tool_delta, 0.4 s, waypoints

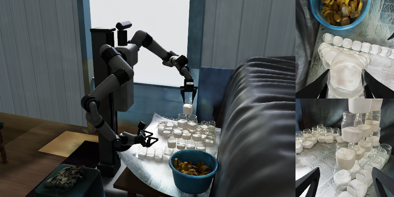R 39 799 1497, 91 8 41, 41 1 -91, 75. L 242 576 1519, -3 91 -41, -100 -1 7, 45. Base. Camera 978, 0 34 94, 100 0 0

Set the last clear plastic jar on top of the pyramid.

R500500500500500500501 L494503514499499500494 B500500500
